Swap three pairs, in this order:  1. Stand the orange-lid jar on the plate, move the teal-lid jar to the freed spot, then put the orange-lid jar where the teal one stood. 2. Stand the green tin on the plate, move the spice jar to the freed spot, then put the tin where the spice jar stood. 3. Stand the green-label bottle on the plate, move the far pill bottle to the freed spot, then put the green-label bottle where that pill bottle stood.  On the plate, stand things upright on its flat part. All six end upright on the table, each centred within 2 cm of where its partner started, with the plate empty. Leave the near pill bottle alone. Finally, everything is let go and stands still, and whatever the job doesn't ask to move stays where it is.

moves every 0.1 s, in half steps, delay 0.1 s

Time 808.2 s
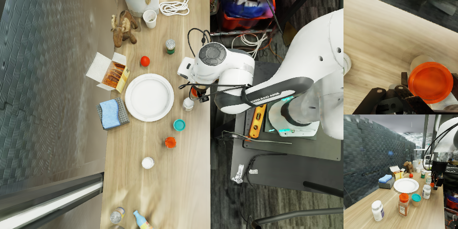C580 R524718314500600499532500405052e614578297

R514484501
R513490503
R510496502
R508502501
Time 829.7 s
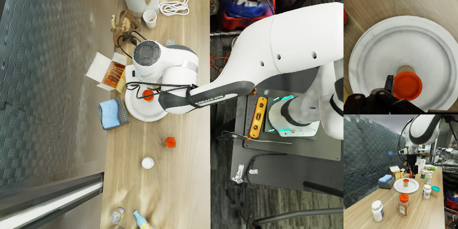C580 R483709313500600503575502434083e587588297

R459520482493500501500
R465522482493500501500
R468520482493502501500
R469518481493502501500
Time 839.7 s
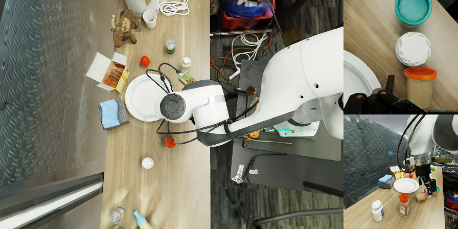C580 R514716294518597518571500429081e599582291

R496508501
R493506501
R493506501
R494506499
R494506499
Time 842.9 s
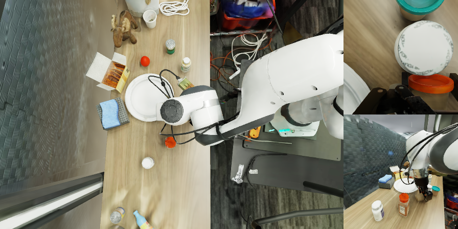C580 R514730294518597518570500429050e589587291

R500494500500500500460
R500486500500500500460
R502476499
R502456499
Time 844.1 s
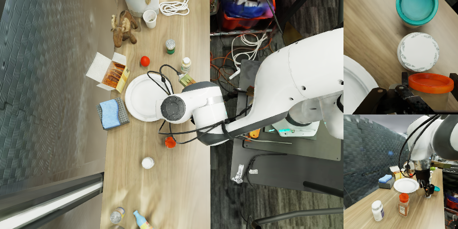C580 R514721295517597519570501429050e596583291

R498502494
R496502498
R496502498
R494500499
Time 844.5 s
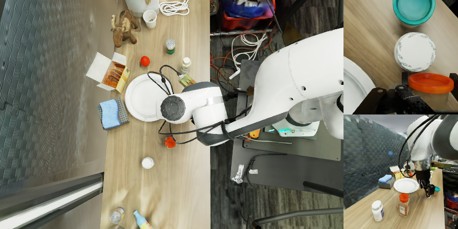C580 R515721294518597518570500429050e596583291

R494500499
R494500499
R494500499
R496502501
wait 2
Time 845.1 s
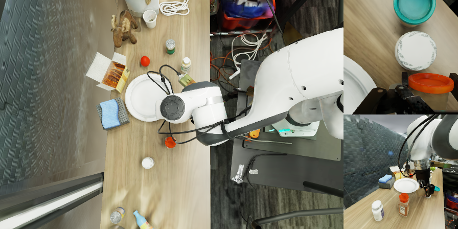C580 R514721294518597518570500429050e596583291

hold
R495498484500504500490
R491492466500508500490
R495490455500524500490
R498488453501538502490
R503492456503548500490
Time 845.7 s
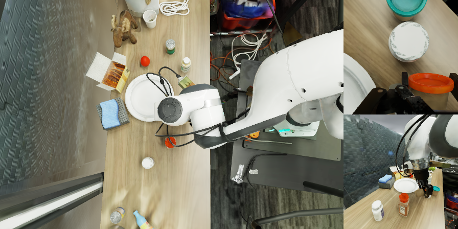C580 R514720290520597516566499425050e595584291

R507494461503552500490
R511496466503554500490
R515496467503554500490
R516496469503554500490
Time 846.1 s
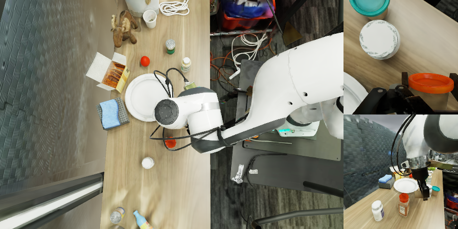C580 R514719285523597511549498413050e595584290

R519496469506556501490
R522496470506556501490
R526494471506556501490
R530496473503556500490
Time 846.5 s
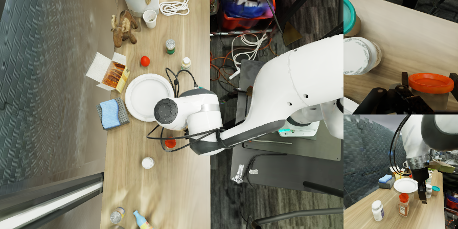C580 R516719281525597505524499403050e595584290

R534496475503556500490
R538496477504556502490
R541494477504556502490
R542494479505556503490
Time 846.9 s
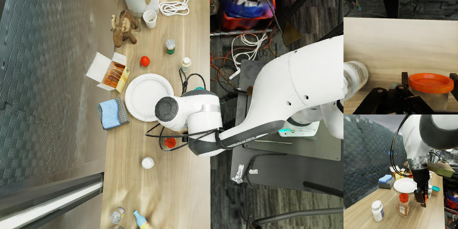C580 R518719276527596498498499400050e595584289

R542494479504556505490
R540498480505556506490
R539500481503556507490
R537504483503556507490
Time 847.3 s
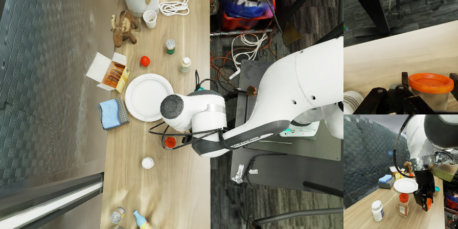C580 R522720272528596492472500404050e598583289

R539506484503556507490
R539516484505554506490
R539522484505548506490
R536526484505542506490
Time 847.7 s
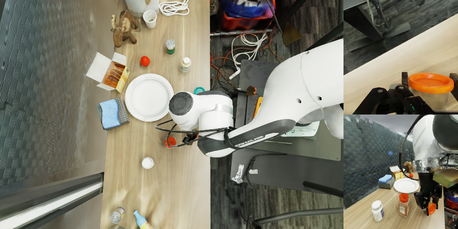C580 R526722269524596484446500416050e601582290

R528518490505530506490
R520516496505520506490
R514516501503512507490
R513518503503508507490
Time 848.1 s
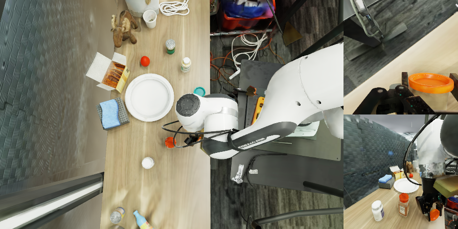C580 R529725267523596482436501423050e601582289

R510520502505506506490
R510524502504506505490
R507526502504506505490
R507524502504506505490
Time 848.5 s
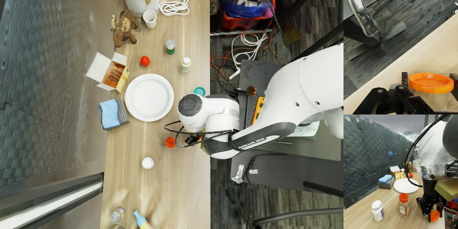C580 R529727267522596482435500424050e600582289

R507520502504504505490
R507514502504504505490
R506510501502504506490
R506508501502504506490
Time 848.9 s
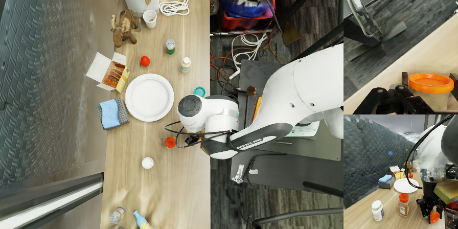C580 R529729267522596482435501424050e599582289

R506506501502504506490
R507506502
R507502502
R504498502
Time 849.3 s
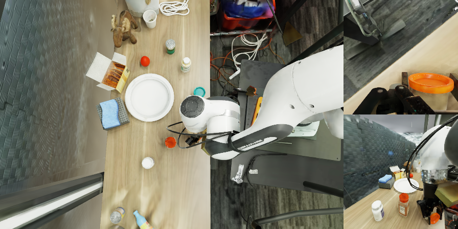C580 R530730267520597483434500425050e599582289

R503494503501502502525
R503494503500502500525
R503494503500500500525
R501494502500500500518
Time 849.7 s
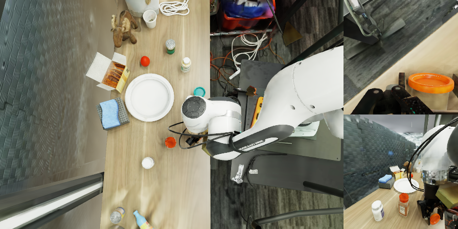C580 R530730267519597483434500425061e599582288

R501496502500500500510
hold
hold
hold
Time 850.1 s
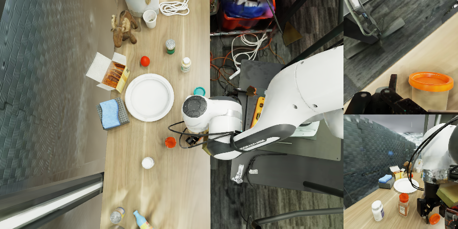C580 R530730267518597483433499425075e600582289

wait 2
R500502500510500510506
R498502501520500522506
R497502503531498532500
R503498503535498536500
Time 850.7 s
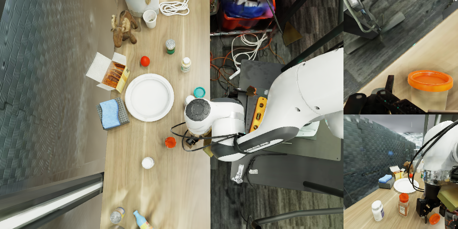C580 R529730267513598488433500426081e601582288

R504496502534498539500
R503494503533498540500
R501494504530498540500
R500494503530500540500
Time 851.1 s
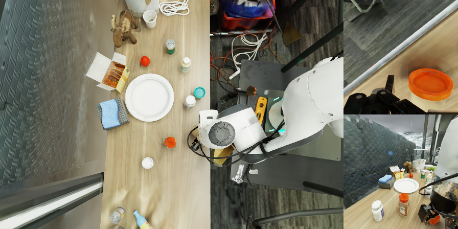C580 R529730268495600507433502425081e606580288

R496494501530500540500
R494494499530500540500
R492496499533500540500
R490494503534500539500
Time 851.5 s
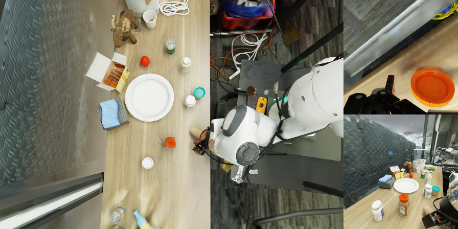C580 R530730268478595521433500426081e607580288

R484492500536498541500
R480492498536498541500
R481494495534498539500
R482500494533496538500
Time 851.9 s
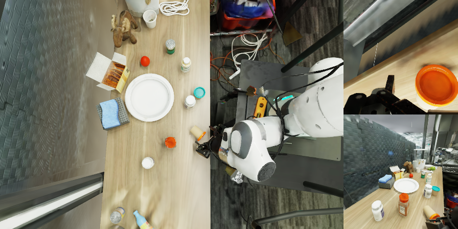C580 R530729269460584537432500427081e608580285

R485506491523496525500
R485510491514496514500
R484512493507496505500
R481510492504496502500
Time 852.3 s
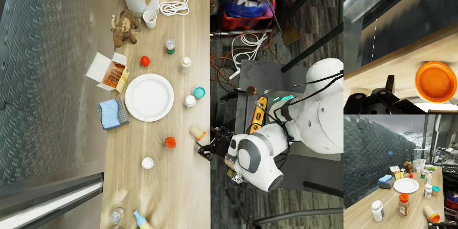C580 R530728270449572547431499427081e607581281

R481508492504494502500
R481508492506494501500
R485510491
R491510495
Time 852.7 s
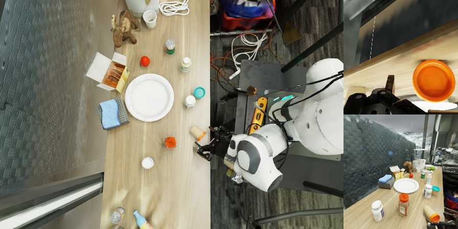C580 R529728269447571547432499426081e606581280

R495508497
R498504501
hold
hold
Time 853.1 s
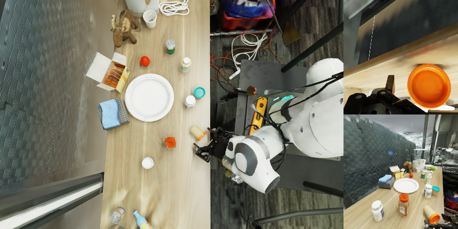C580 R528730268447570548433500426081e603582279

R501496502
R501496502
R501496502
R503496500
R503496500
R503496500
R501496502
R501496502498506501500
R500496503498510501500
R500494503500512500500
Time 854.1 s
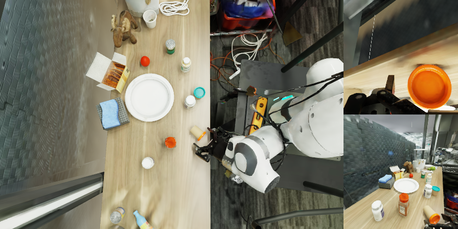C580 R528730269447570548433500426081e603582279

R500494503499514498500
R503496500499512498460
R503500500500508497460
R504500499500506497460
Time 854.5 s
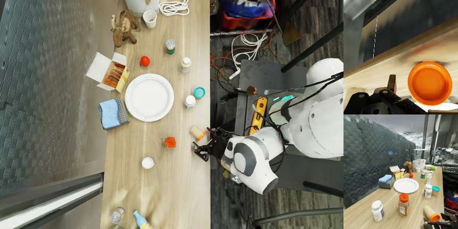C580 R527729269448570550430499429074e603582279

R504500499500504497460
R504500499500504497460
R502500499500504497460
R502500499500502497460
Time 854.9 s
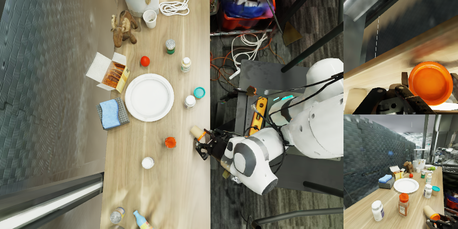C580 R528729269449570550429498430051e603582279

R500502500502500499460
R500492500502498499460
R500482500
R500458500
